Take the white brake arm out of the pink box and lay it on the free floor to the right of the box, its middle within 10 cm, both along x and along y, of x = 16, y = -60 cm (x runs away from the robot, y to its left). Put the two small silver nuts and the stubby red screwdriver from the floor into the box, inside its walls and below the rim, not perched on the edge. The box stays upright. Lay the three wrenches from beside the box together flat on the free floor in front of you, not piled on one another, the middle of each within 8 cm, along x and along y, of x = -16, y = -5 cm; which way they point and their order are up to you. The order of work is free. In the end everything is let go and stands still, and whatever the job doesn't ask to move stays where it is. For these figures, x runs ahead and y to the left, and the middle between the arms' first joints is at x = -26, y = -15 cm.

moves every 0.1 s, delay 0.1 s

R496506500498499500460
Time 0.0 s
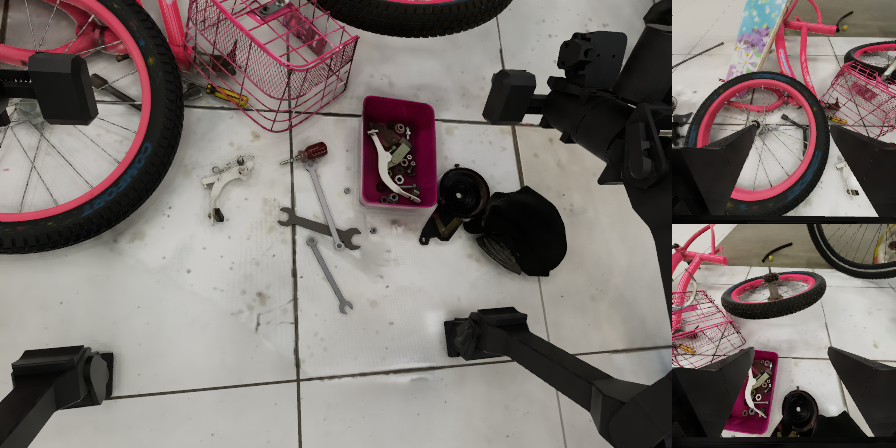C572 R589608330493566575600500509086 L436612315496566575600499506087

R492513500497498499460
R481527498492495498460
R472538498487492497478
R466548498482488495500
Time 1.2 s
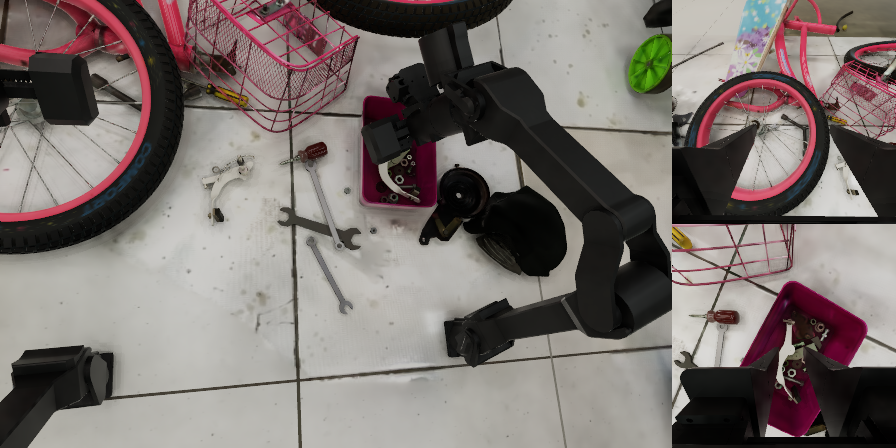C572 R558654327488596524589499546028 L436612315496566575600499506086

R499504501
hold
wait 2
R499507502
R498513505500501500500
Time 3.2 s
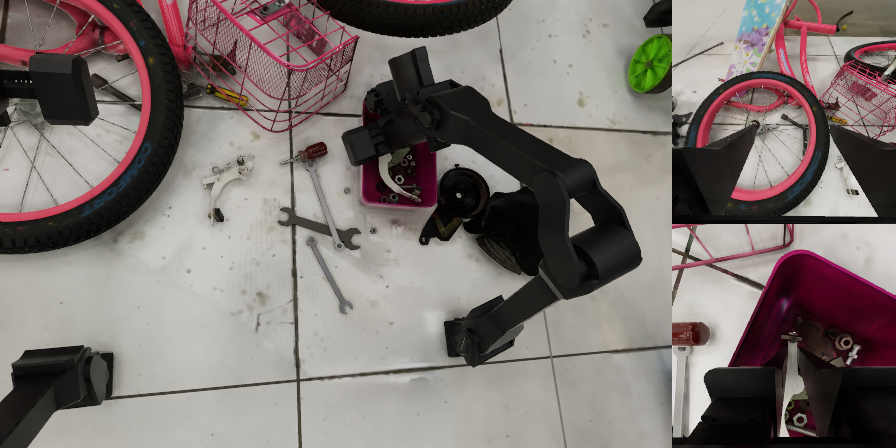C572 R556672332489597523591501542009 L436612315496567575600499506086

R500463502
R500448502501501499491
R510448505
R519457508501502500491
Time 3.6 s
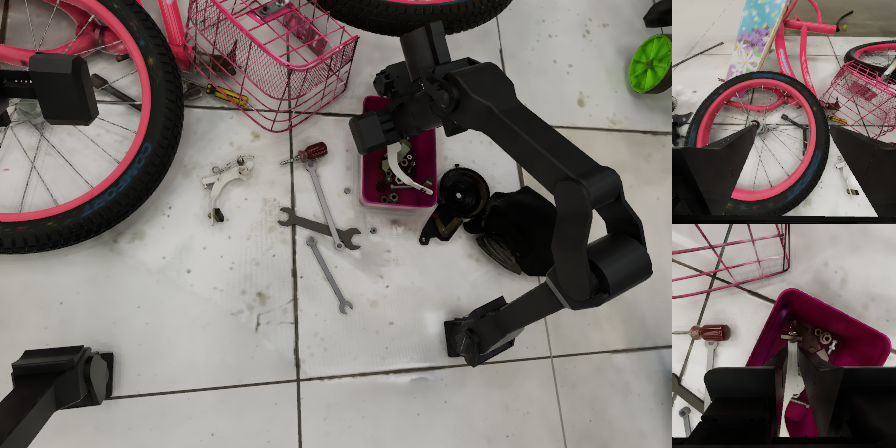C572 R556656333490597523591500541009 L436612315496566575600499506086

R539478517500504500491
R552494523500504500491
R562506527501504500491
R565509529501505500491
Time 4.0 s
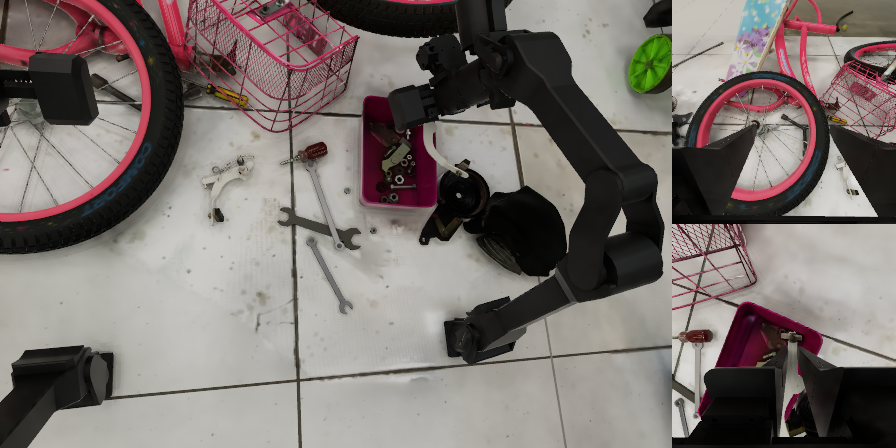C572 R576651341491597523593500536009 L436612315496566575600499506086

R566509530501505500491
R567510529500505500491
R566511528500505500491
R566511529500504500491
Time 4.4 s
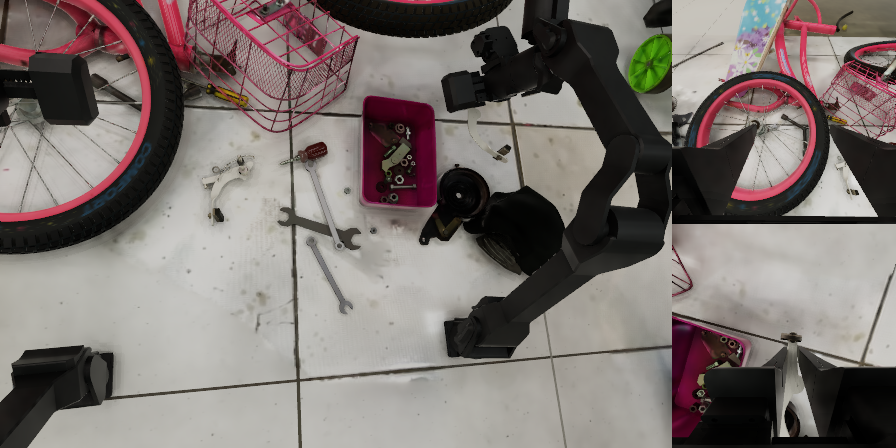C572 R602656353493597524596500529009 L436612315496566575600499506086

R553522523501503500491
R540532517501503500491
R519535509
R508530504
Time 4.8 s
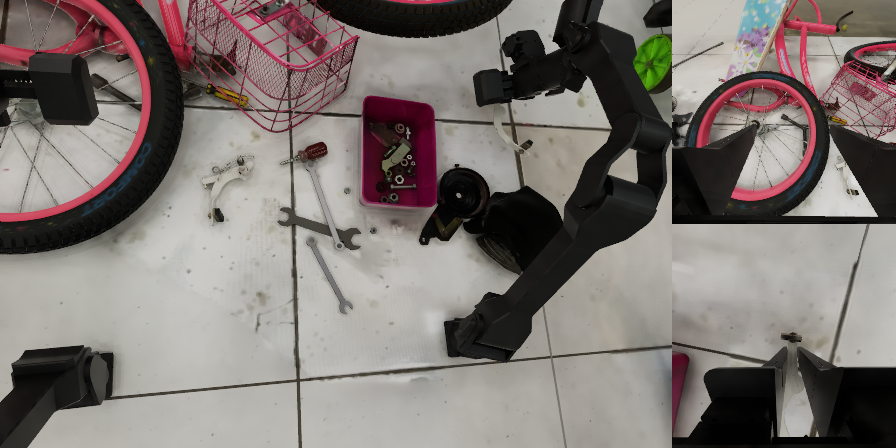C572 R619668361493597524597500524009 L436612315496566575600499506086

R501520502
R500514501
R500506500500500499531
R500502500500500499531
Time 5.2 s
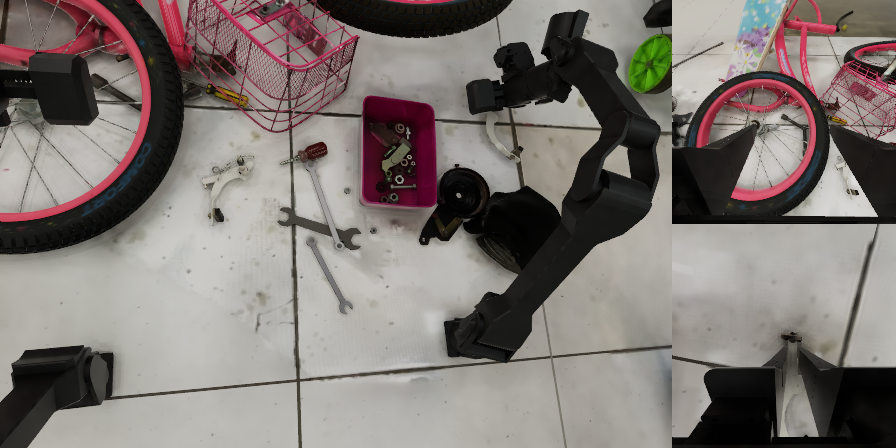C572 R619673361494597525597500525012 L436612315496566575600499506086

R500502499499500500527
R500500499500500500505
hold
hold
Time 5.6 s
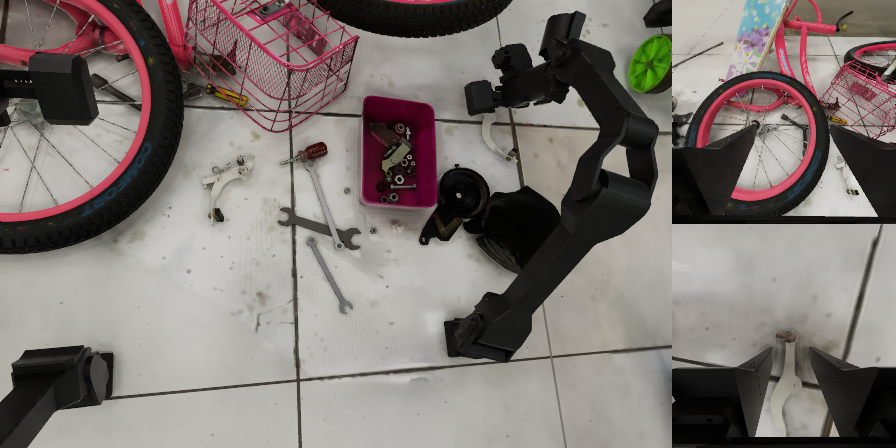C572 R618674361494597525597500525039 L436612315496566575600499506086

hold
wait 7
R500492498
R501484496
R494468488499498499488
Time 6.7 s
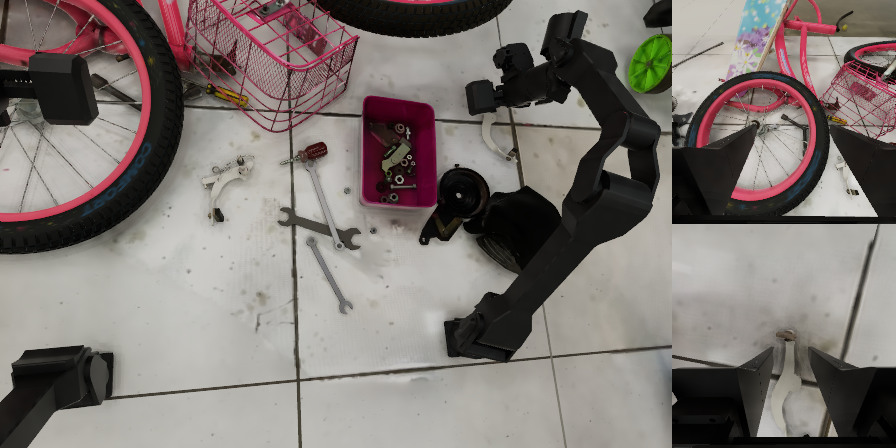C572 R619671360494597525597500525039 L436612315496566575600499506086

R486458480498495499488
R466462470495488495500
R450471465493482492500
R438486463490476489500
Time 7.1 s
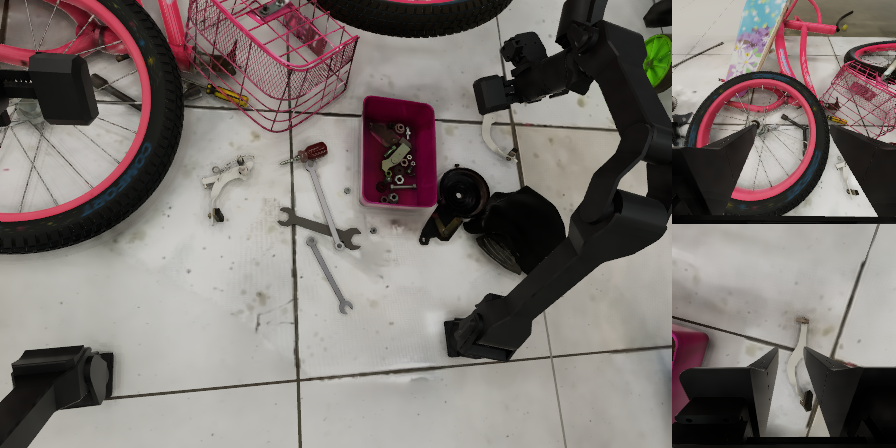C572 R607656349497598518592496539028 L436612315496566575600499506086

R436494464490474488500
R436498464489472487500
R435497465489471487500
R436498465488471486500
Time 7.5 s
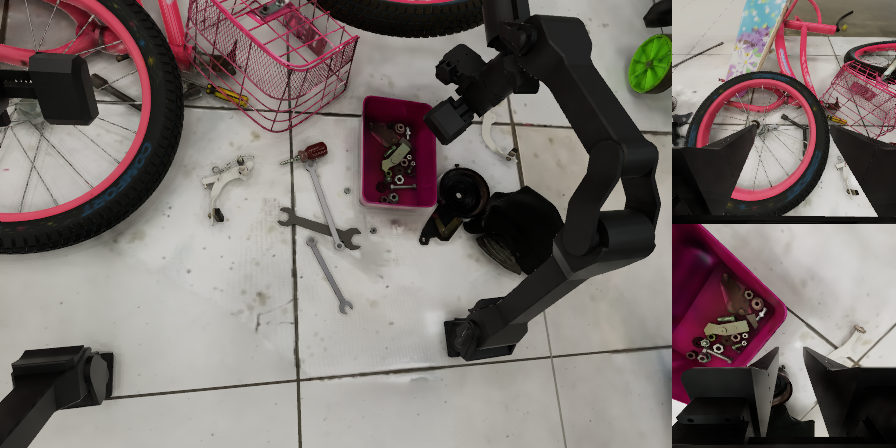C572 R581654334509599505569490572027 L436612315496566575600499506086

R436497466489471486500
R435498464488471486500
R435498464489472487500
R437501465494475491500
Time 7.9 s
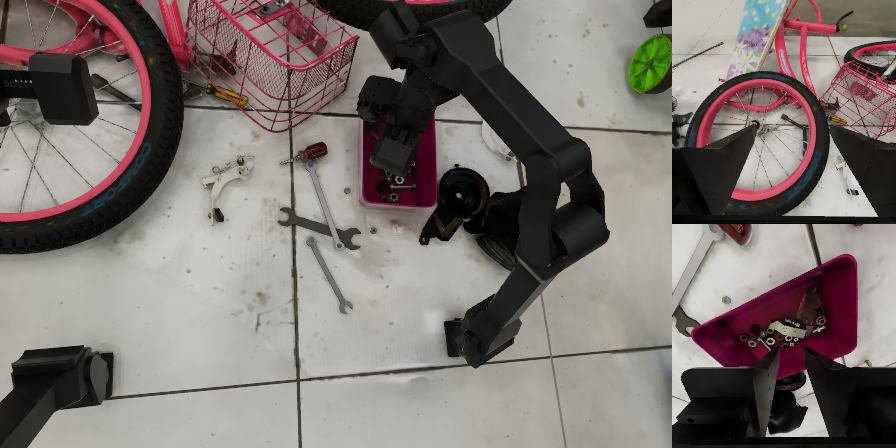C572 R555653320528596498533492594027 L436612315496566575600499506086

R439505465498477495500
R455516473497484495500
R472525479494490493500
R492527489494496494500
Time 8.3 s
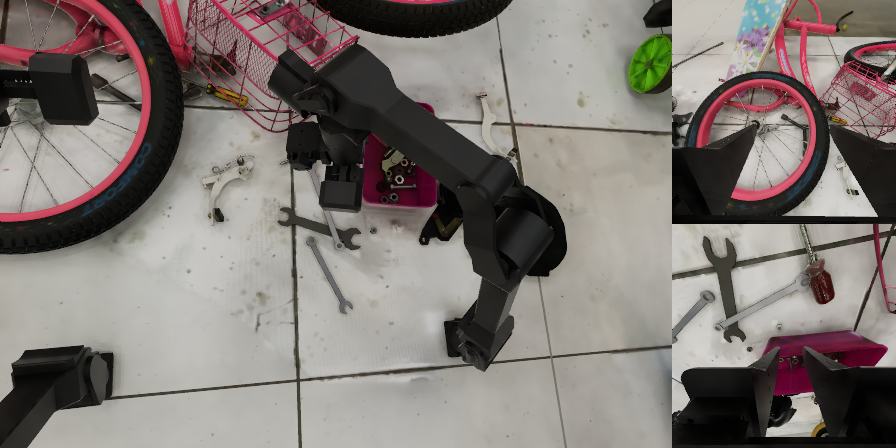C572 R537659308536593500509496600027 L436612315496566575600499506086

R501523495496499496500
R504513500
R502505500
hold
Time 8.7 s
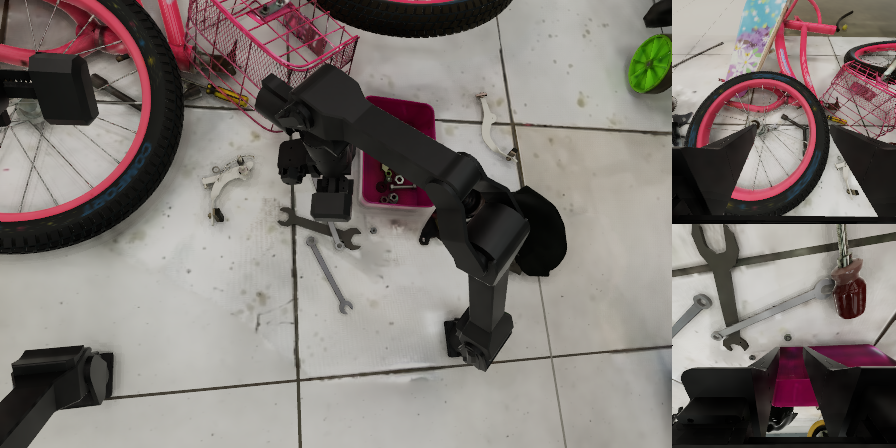C572 R538664307539592498508499600027 L436612315496566575600499506086

hold
R505506499500497500500
R510513499500495500500
R513522499499495500500
R513526500500496500500
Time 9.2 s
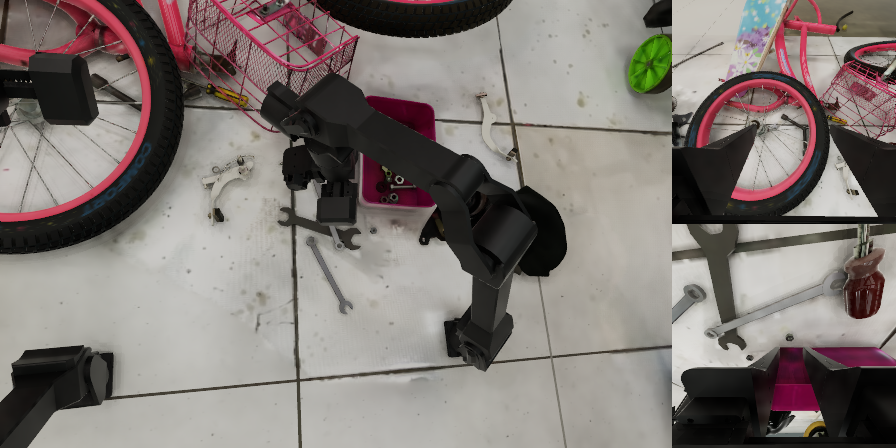C572 R541669306539592499503499600027 L436612315496566575600499506086

R509520499
R503511500
R500505500
R500506500
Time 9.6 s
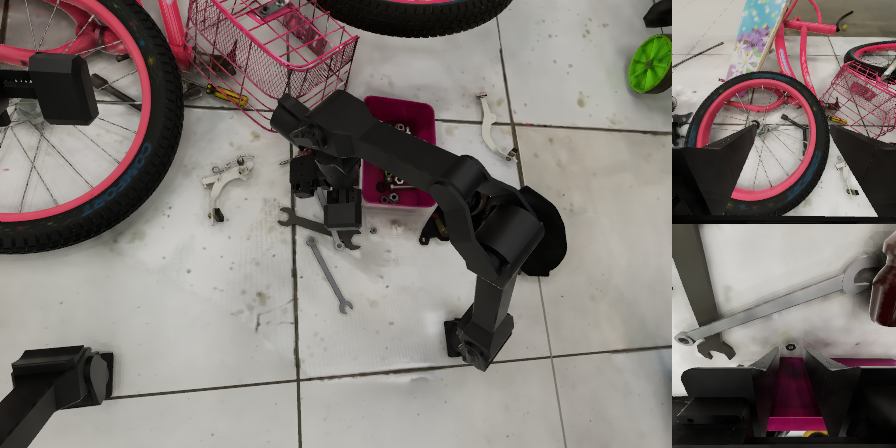C572 R543674306539592500501499600027 L436612315496566575600499506086

R501504500500500499472
R501502500499500499472
R501501499499500500487
R500501500500500500491
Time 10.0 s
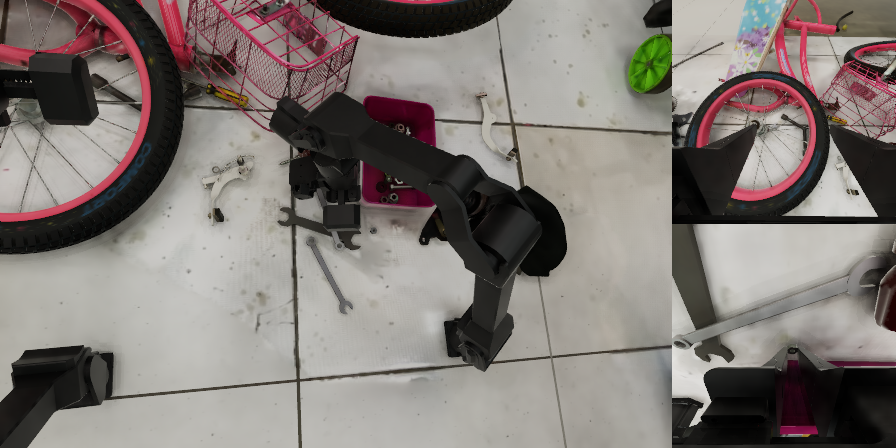C572 R543675306540592500501500600009 L436612315496566575600499506086

R500501500500500500491
R500501500500500500491
hold
R497492500
R494484500
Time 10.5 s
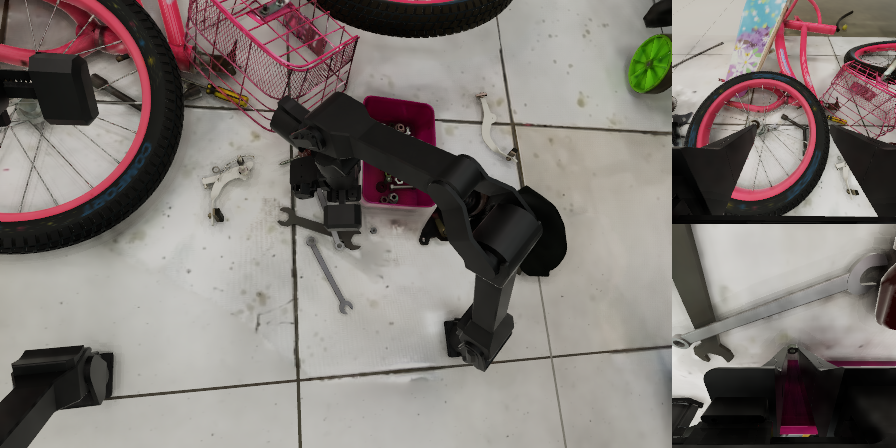C572 R543675306539592500501499600009 L436612315496566575600499506086

R489466501500501501491
R486452501501504503491
R498452503503512508491
R511458504504518513491
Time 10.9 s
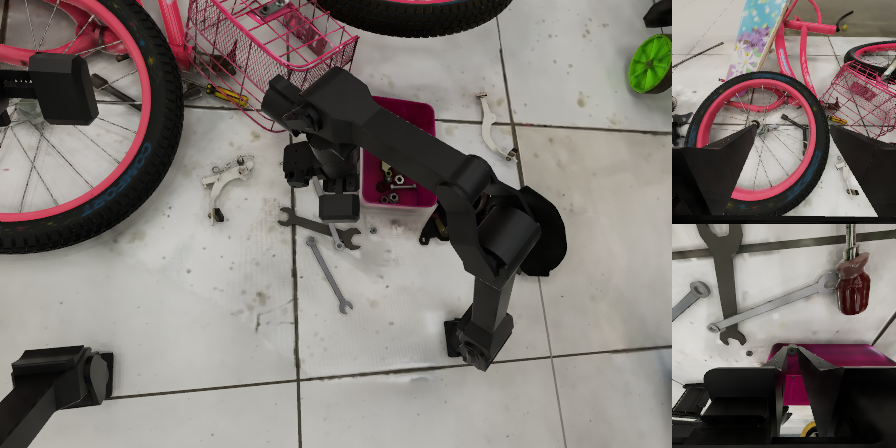C572 R539659306536593499507499600009 L436612315496566575600499506086

R532480507505524518491
R545497507506527520491
R540525506505525518491
R529541504504521516491
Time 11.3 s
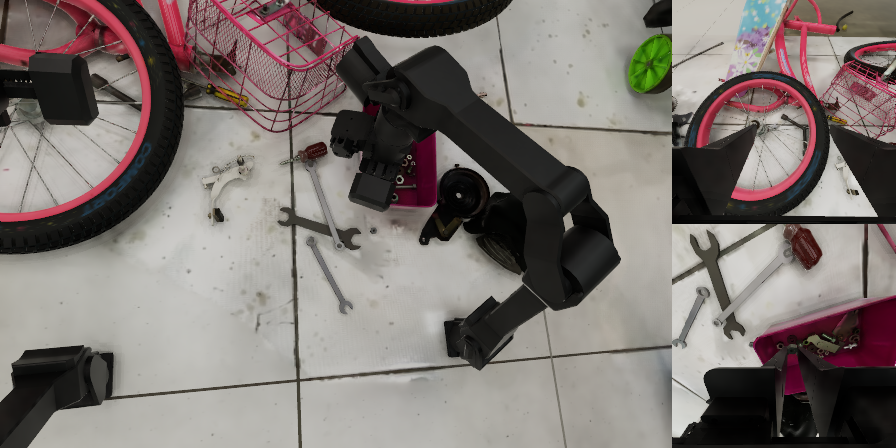C572 R554656310511599497542498591009 L436612315496566575600499506086

R514541501502511509491
R506533502501504503491
R501521501
R501515500
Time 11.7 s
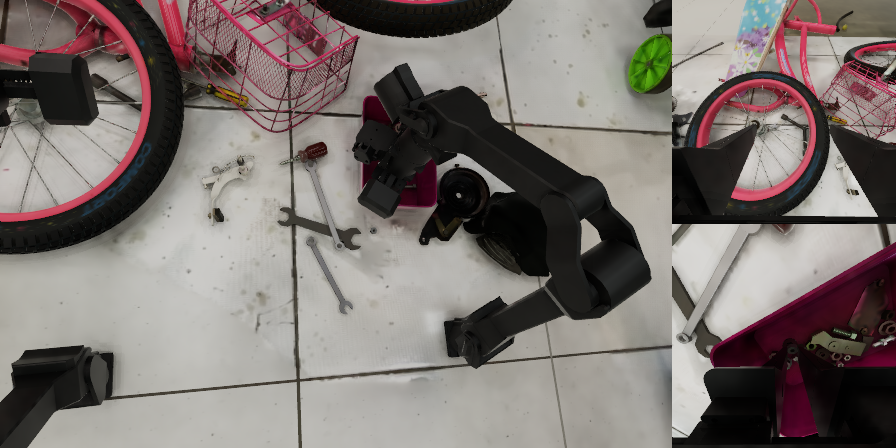C572 R558671310502600498551501586009 L436612315496566575600499506086

R500506500501500500515
R500503499500500500515
R500500500500500500514
hold
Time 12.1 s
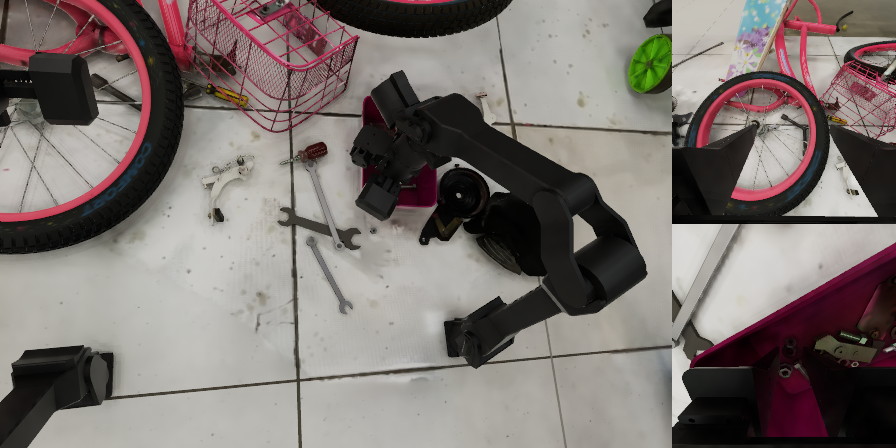C572 R558672310502600498551501586025 L436612315496566575600499506086

hold
hold
hold
hold
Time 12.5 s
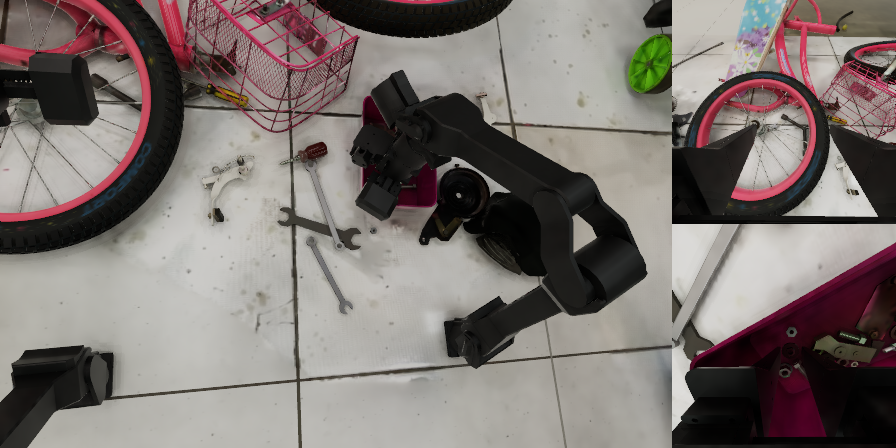C572 R558672310502600498551500586024 L436612315496566575600499506086

R500493501
R500486500
R500469497
R500455494
R499455484504508503500
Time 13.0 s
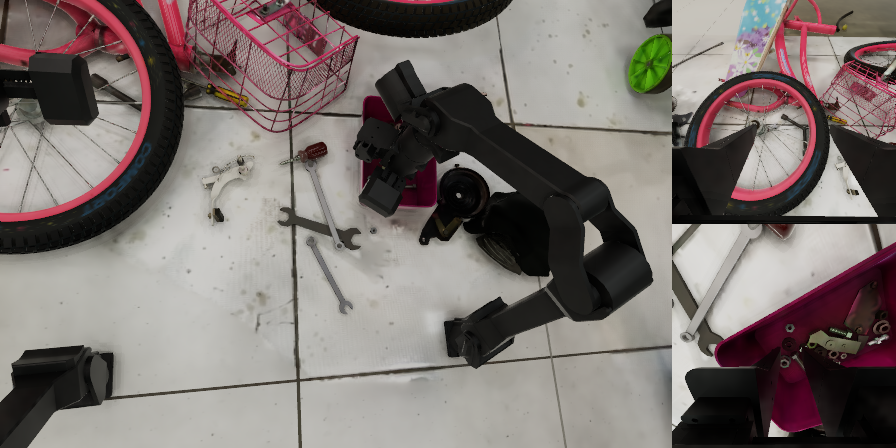C572 R558661309502600498551500586024 L436612315496566575600499506086

R499464473506517506500
R498486458509527510500
R499503447512532512500
R498521451510529511500
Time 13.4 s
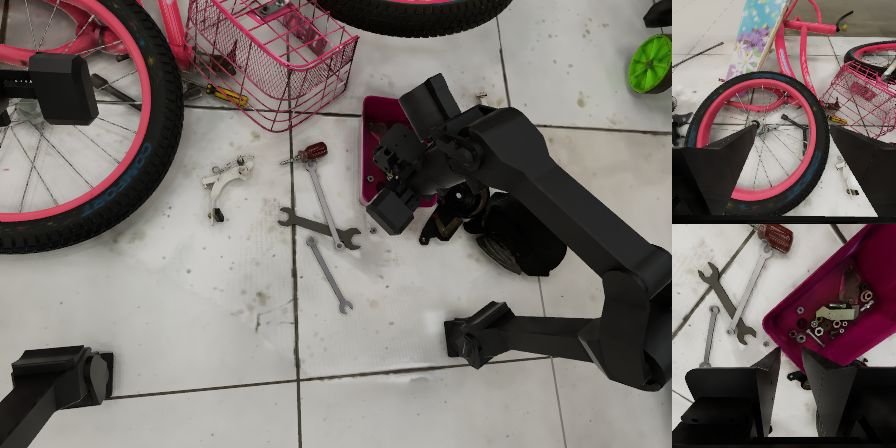C572 R557653294492599511576499565024 L436612315496566575600499506086

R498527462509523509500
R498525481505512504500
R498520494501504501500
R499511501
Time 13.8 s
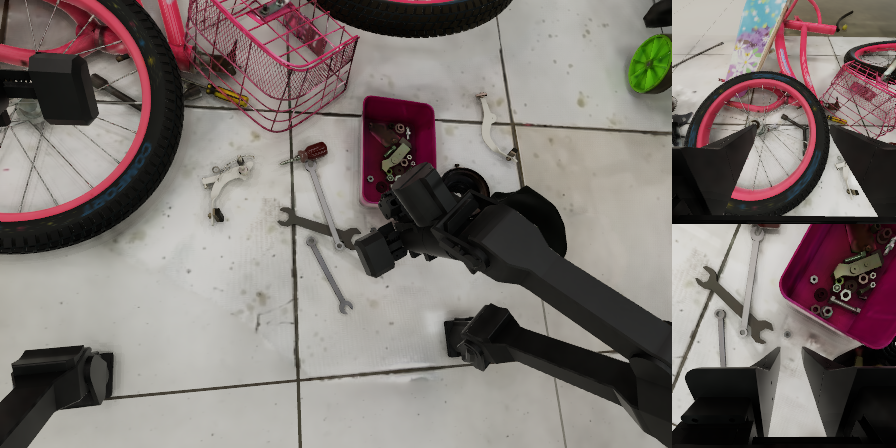C572 R557662285488597522588500548024 L436612315496566575600499506086

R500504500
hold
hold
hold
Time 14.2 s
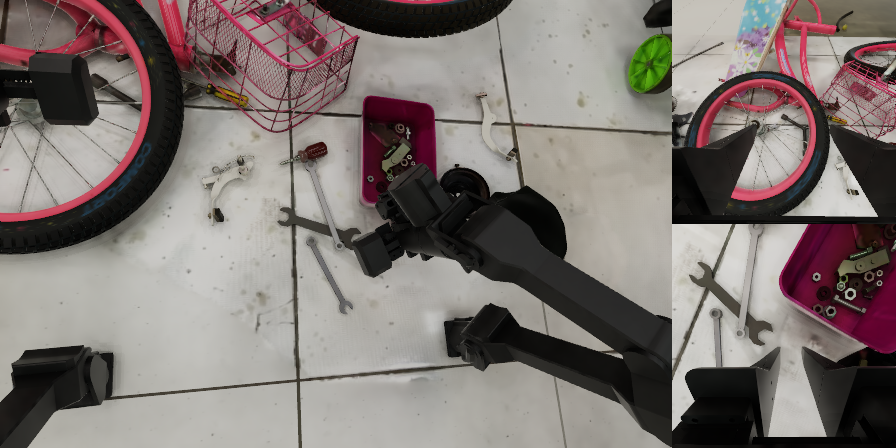C572 R557664285488597521588500548024 L436612315496566575600499506086

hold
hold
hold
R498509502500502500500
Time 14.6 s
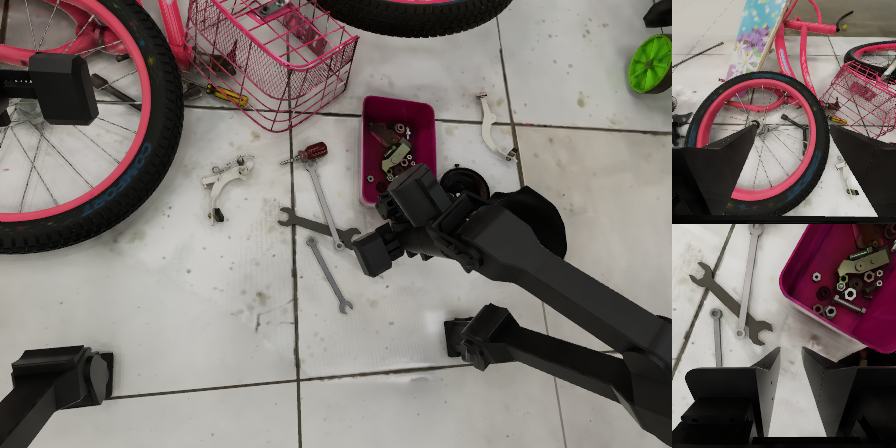C572 R557664285488597521588500548024 L436612315496566575600499506086

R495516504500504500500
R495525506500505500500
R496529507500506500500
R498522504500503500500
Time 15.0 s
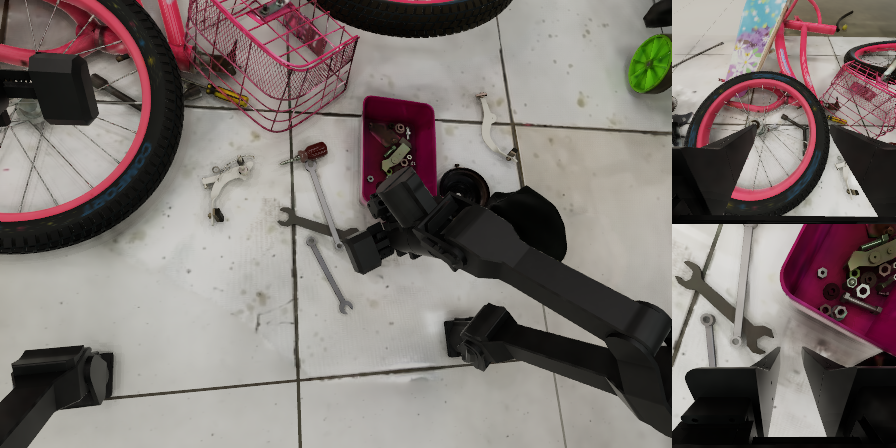C572 R555672287489597522590500543024 L436612315496566575600499506086

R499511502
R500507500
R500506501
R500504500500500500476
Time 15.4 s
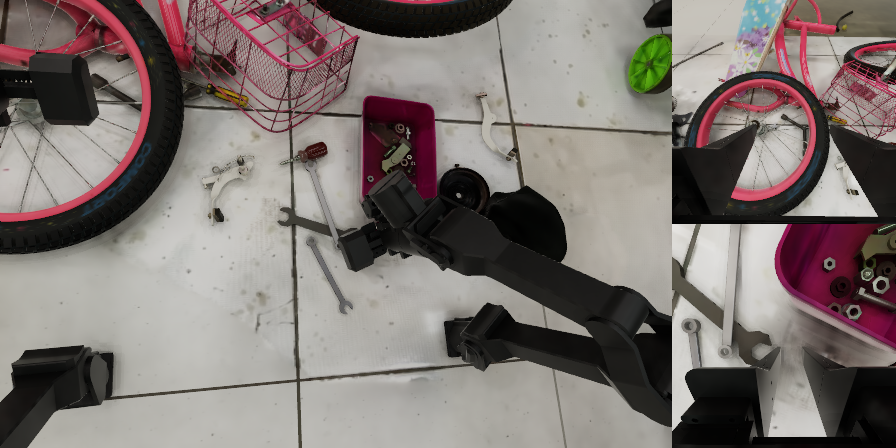C572 R554676287489597522591501542024 L436612315496566575600499506086

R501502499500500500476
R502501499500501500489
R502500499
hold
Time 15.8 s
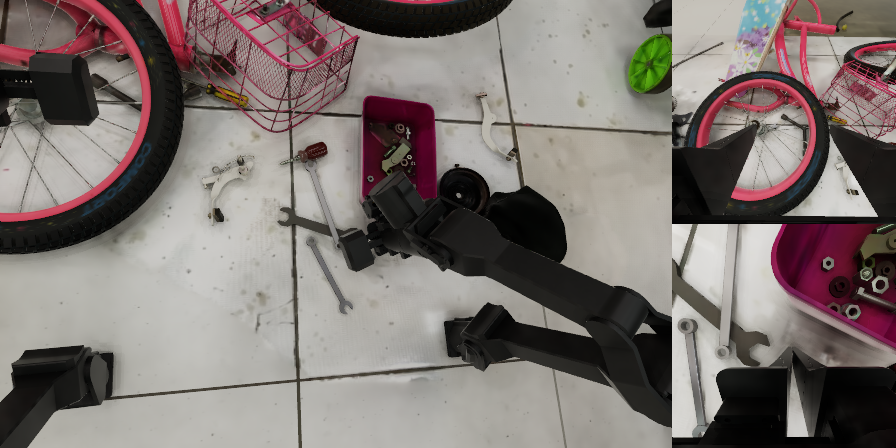C572 R555676287489597523591500542000 L436612315496566575600499506086

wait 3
R501493498500500500530
R502486496500500500530
R503474493500500500524
R504465491
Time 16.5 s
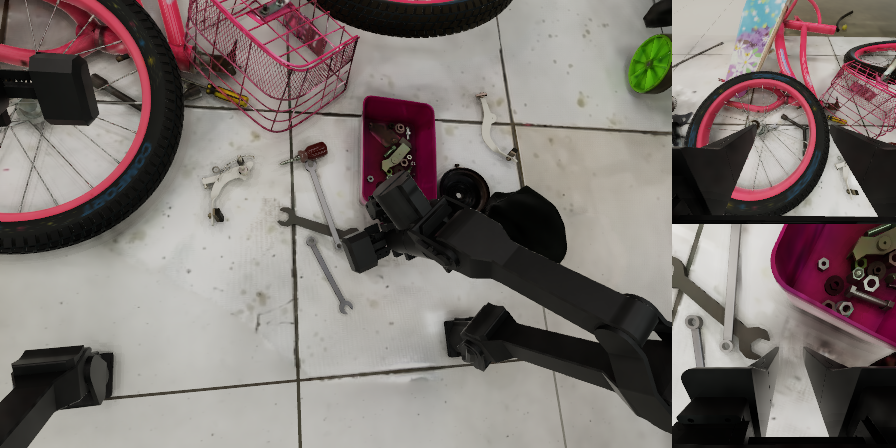C572 R556670286489597523591501542032 L436612315496566575600499506086

R504469492
R503478495
R501490498
R500497500
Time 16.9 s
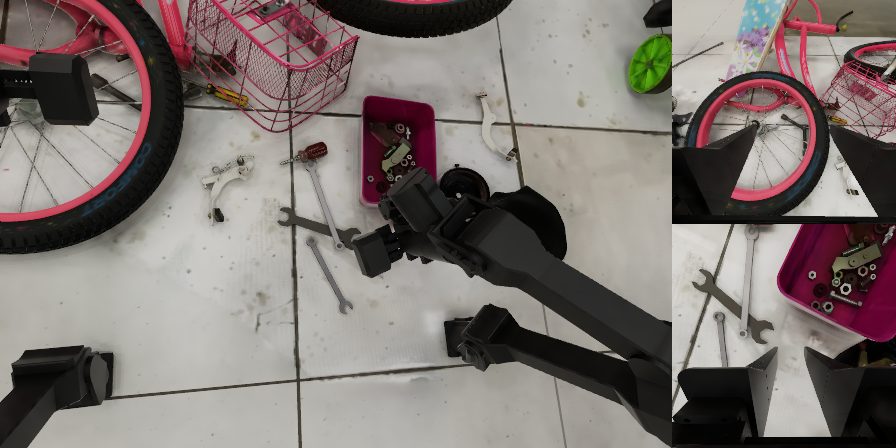C572 R557661283489597522591500542030 L436612315496566575600499506086

hold
hold
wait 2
R499494499
R497487499
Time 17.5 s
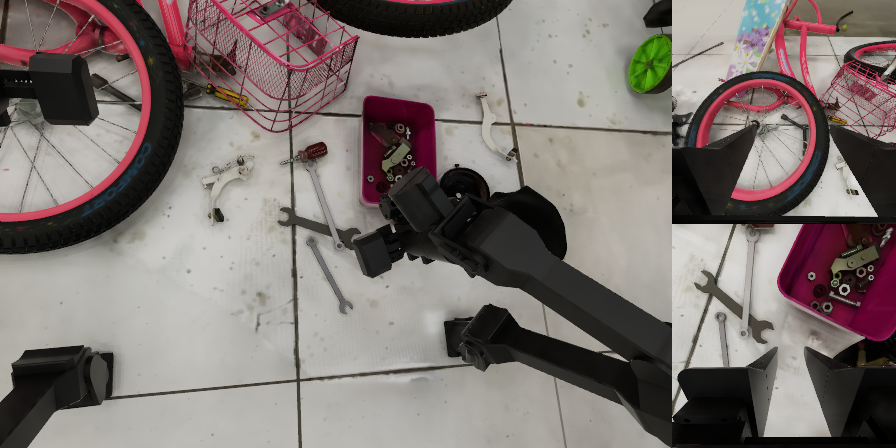C572 R557660283489597522591500542030 L436612315496566575600499506086

R483485509496501499500
R470488518492502497500
R456492528488504495500
R448496532484506494500
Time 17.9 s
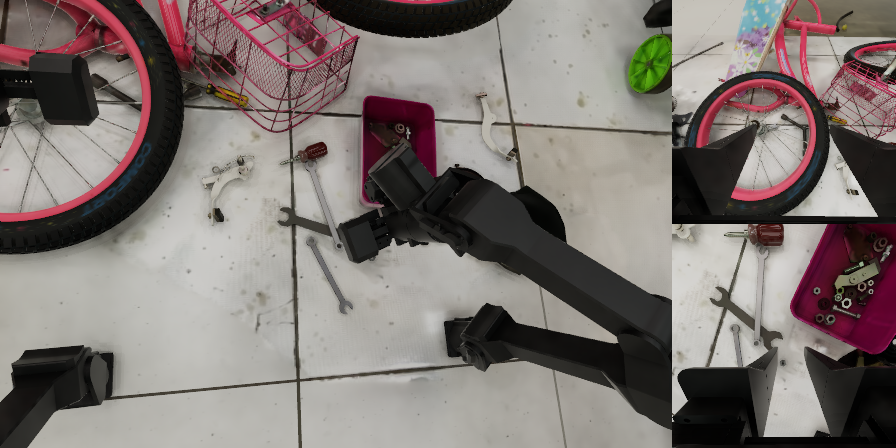C572 R546656289495599513592500539030 L436612315496566575600499506086

R454506529486505495500
R465515523489504497500
R481519512494502499500
R492518505
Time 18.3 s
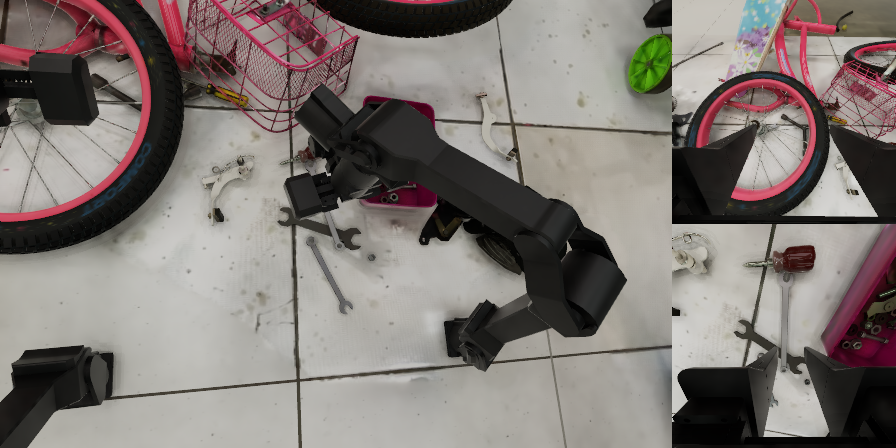C572 R531661298500600498594500534030 L436612315496566575600499506086

R499511500
R500504500
hold
hold
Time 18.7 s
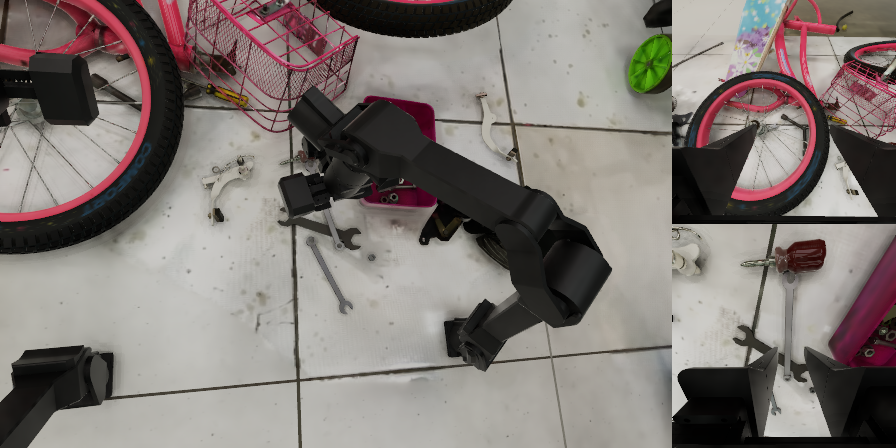C572 R531664299500600497594501534030 L436612315496566575600499506086

hold
R499508499
R499516498
R499526497
R499530498
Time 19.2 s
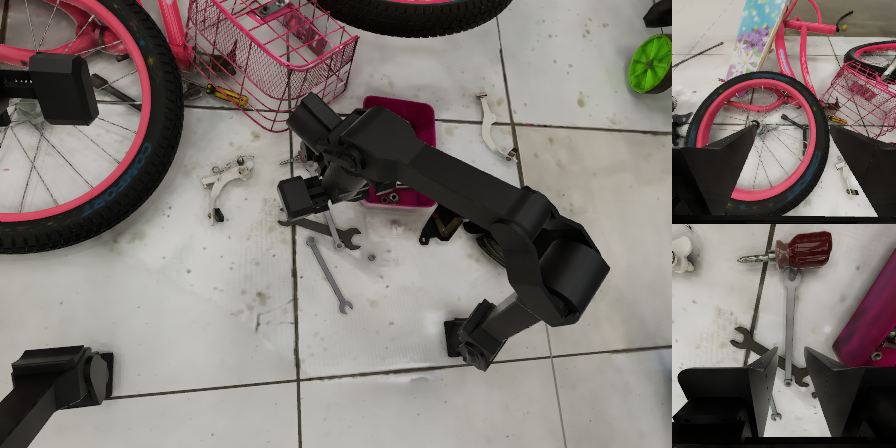C572 R531669298500600498594501534030 L436612315496566575600499506086

R500521499
R500512499
R499506500
R500506500
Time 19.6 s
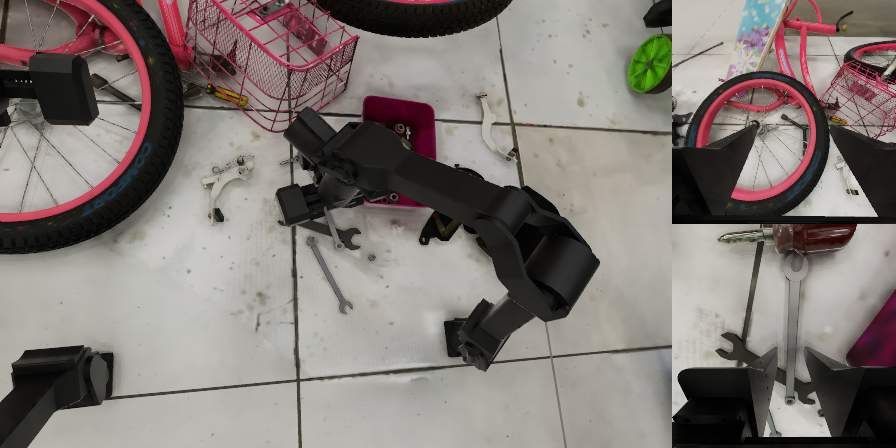C572 R531675298500600498594501534030 L436612315496566575600499506086

R500503500500501500470
R500502499500501499470
R500501499500500500484
R500501500500500500492
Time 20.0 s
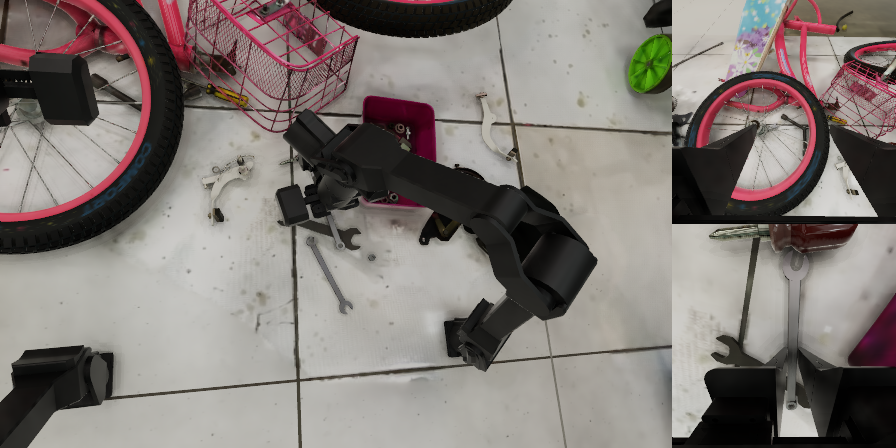C572 R531676298501600498595500533009 L436612315496566575600499506086

R500501499500500500492
R500500500500500500492
R499492499
R498484498
R485477485500495500492
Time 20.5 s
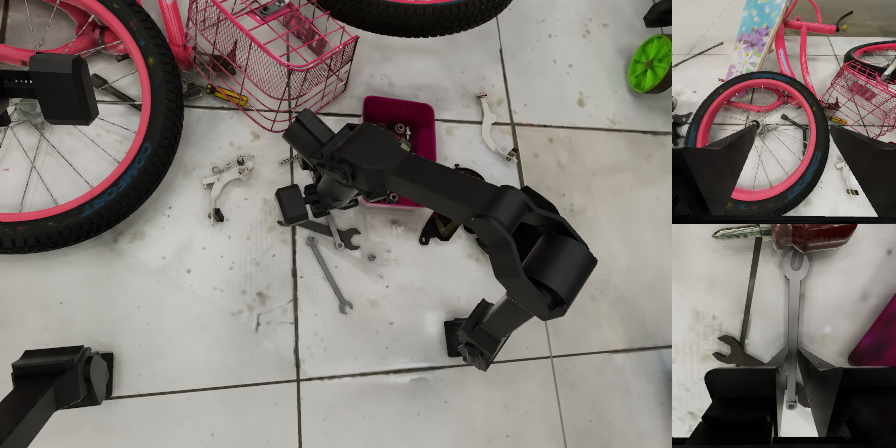C572 R531674298501600498594500533009 L436612315496566575600499506086

R474473472500491500492
R460481457500485501492
R454488450500482501492
R451495446500478500492
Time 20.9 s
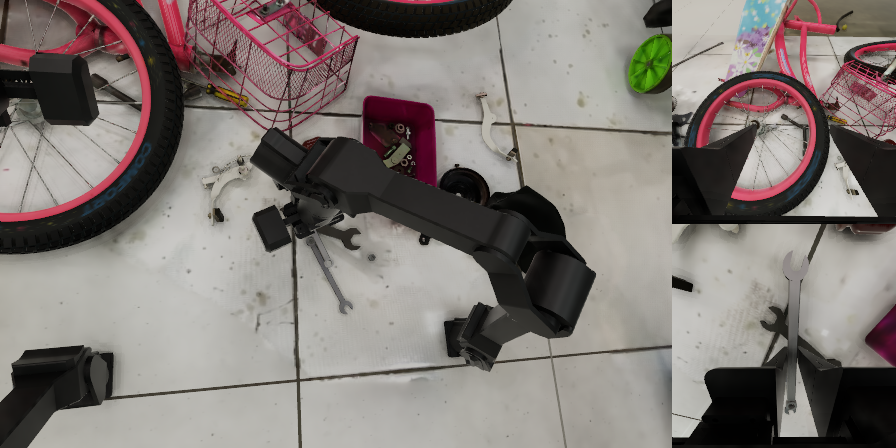C572 R517666282501600498586500550009 L436612315496567575600499506086

R451497446500477500492
R452498446501478500492
R451498446501478501492
R455505449500481500492
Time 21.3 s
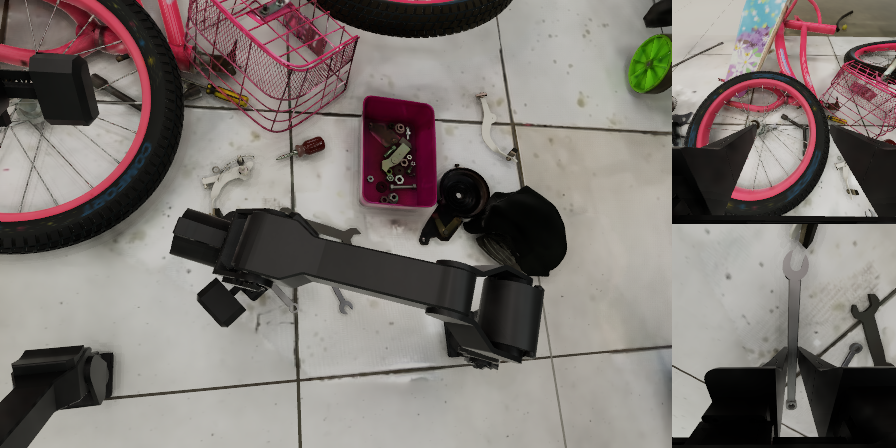C572 R498666259501600498567500574009 L436612315496567575600499506086

R458511455500484501492
R472516471500491501492
R485518484500495500492
R494516496
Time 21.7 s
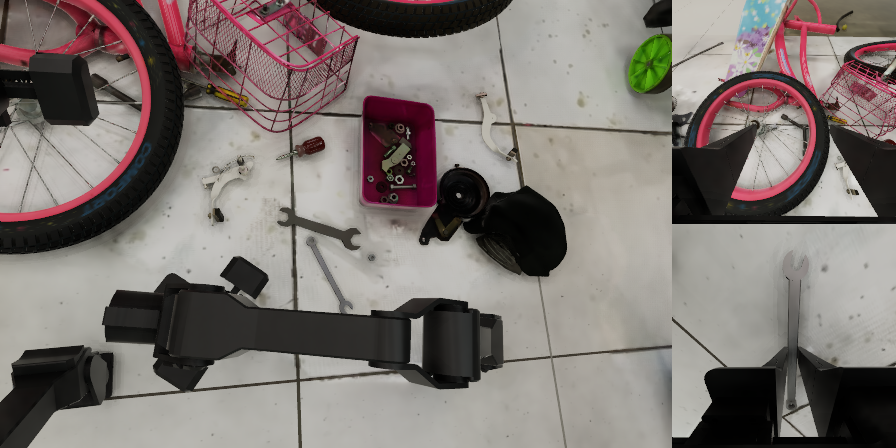C572 R487672246502600498555500584009 L436612315496567575600499506086

R498512499
R499505499500500501514
R500502500500501500514
R500500500500501500513
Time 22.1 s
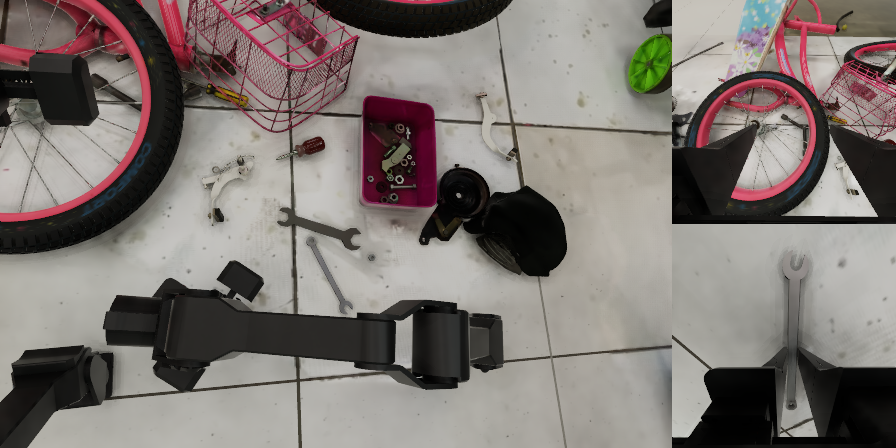C572 R486676245502600499554500584025 L436612315496567575600499506086

hold
hold
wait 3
R500492500
R500485501
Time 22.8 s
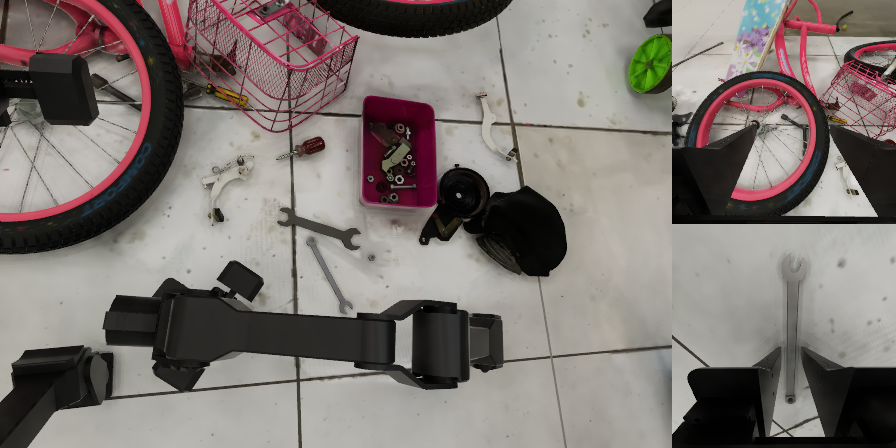C572 R486675245501600499554500584022 L436612315496567575600499506086

R511473505500500500505
R523467509500501500505
R542473517500505500500
R556484522500507499500
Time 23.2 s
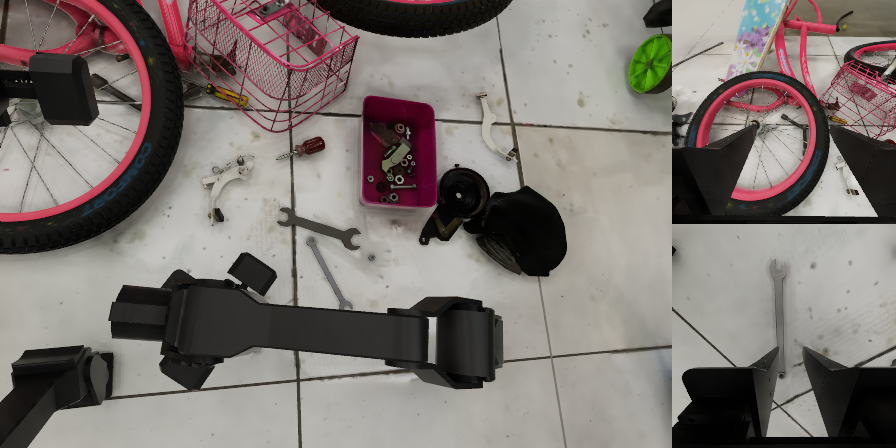C572 R495663249501600498557500582026 L436612315496567575600499506086

R563493525500510499500
R564498525500510500500
R565501525500511500500
R564501525500511500500
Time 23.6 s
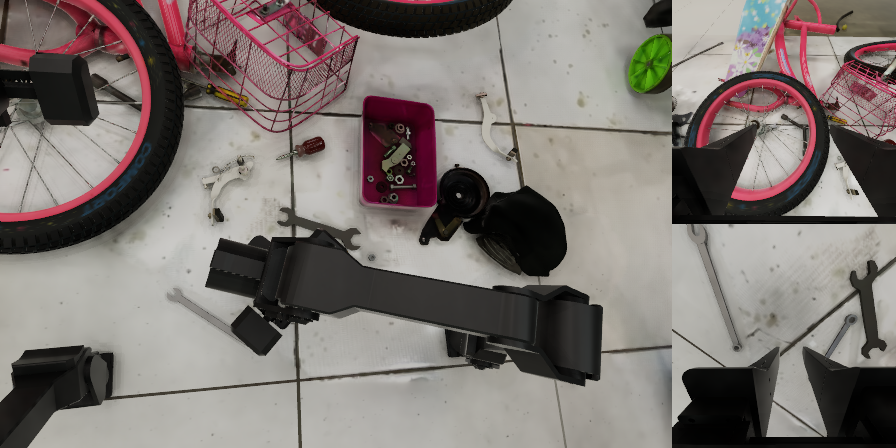C572 R520661260501600498568500573026 L436612315496567575600499506086

R564501525500510499500
R564501525500510499500
R557502523500508500500
R550504520500506500500
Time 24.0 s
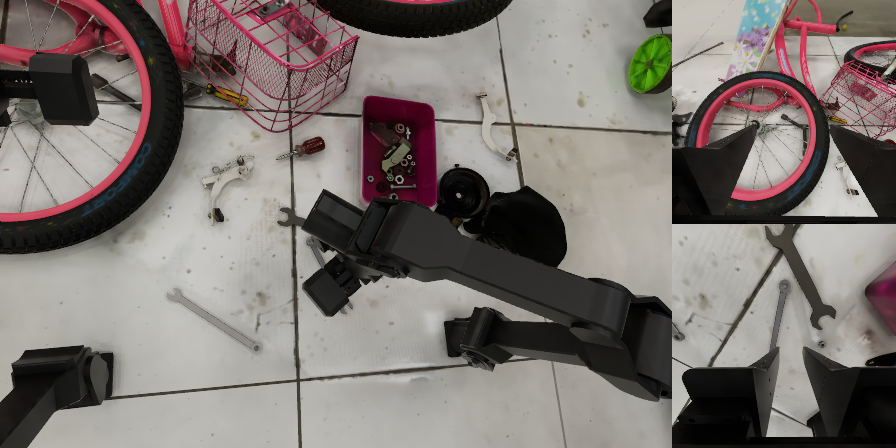C572 R544661271502600498578500563026 L436612315496567575600499506086

R533507512500503500500
R520509507
R508507502
R502502501
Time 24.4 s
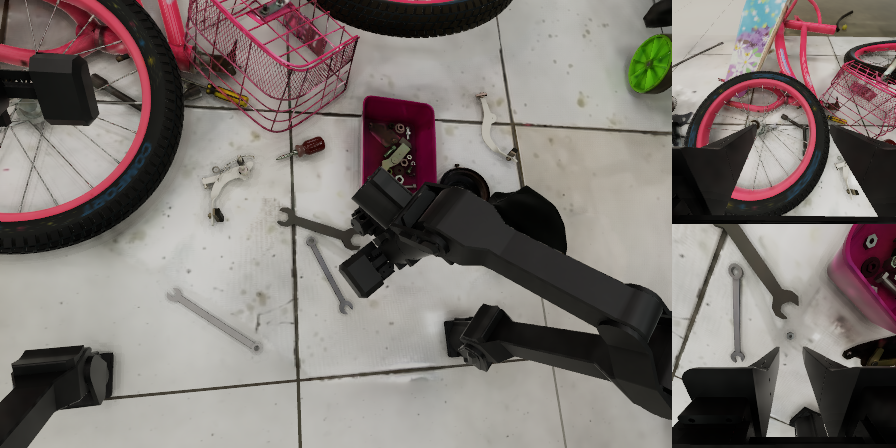C572 R554664275502600498579500561026 L436612315496567575600499506086

hold
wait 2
R499509500
R499517499
R500525499
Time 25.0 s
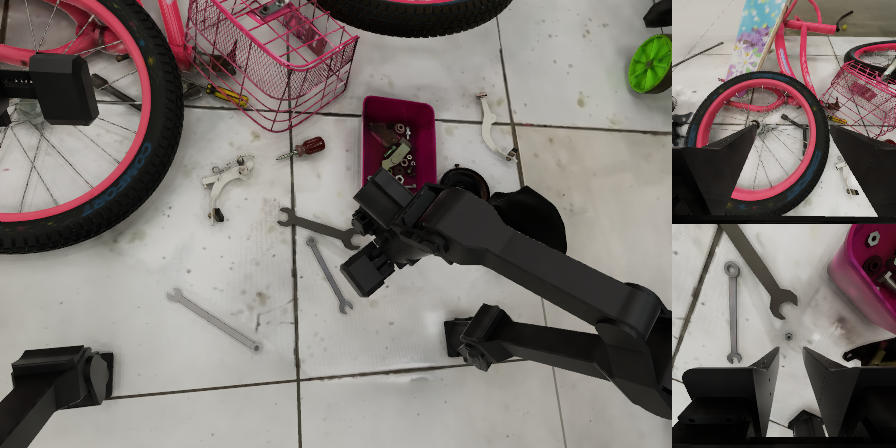C572 R554667274501600498579500561026 L436612315496567575600499506086

R500529500
R500521500
R500512499
R500506499
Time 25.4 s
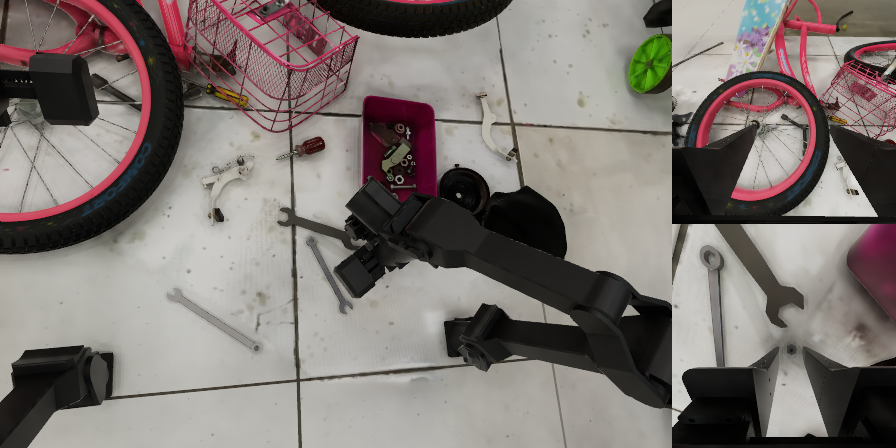C572 R554675274501600498579500561026 L436612315496567575600499506086

R501506499
R500504500500501500473
R500502500500501499473
R500501500500500499486
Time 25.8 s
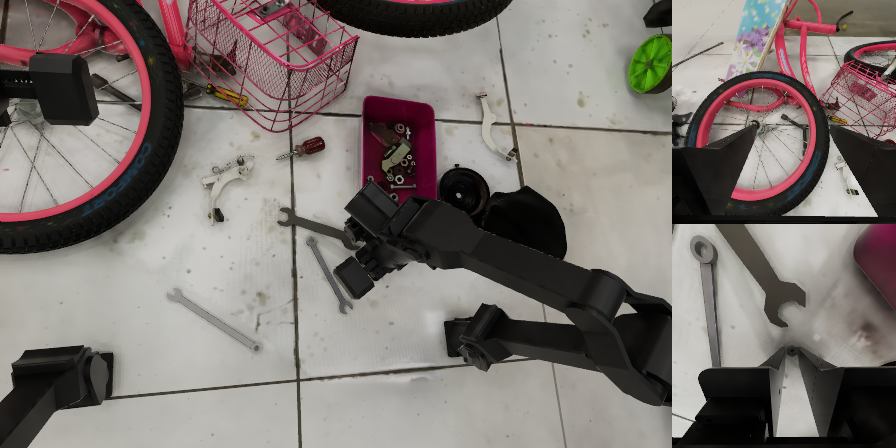C572 R554676274501600498580500561008 L436612315496567575600499506086

R500501500500500500492
R500501500500500500492
R501501499499500500492
hold
R501494500
R500486500
